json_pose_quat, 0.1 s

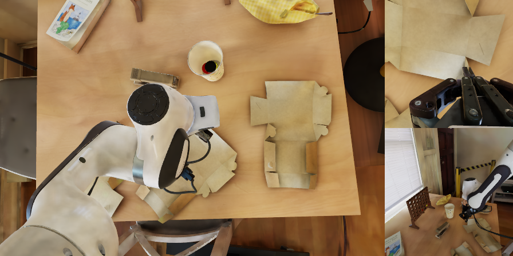R 562 -9 44, 2 1 -100, 59 81 2, 3. Camera 459 -200 848, 12 24 -96, 2 -97 -24
{"arm": {"position": [0.562, -0.009, 0.044], "rotation": [0.008, 0.312, 0.950, 0.008], "gripper": 0.003}}

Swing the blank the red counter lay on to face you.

{"arm": {"position": [0.583, 0.009, 0.035], "rotation": [-0.003, 0.199, 0.980, 0.000], "gripper": 0.000}}
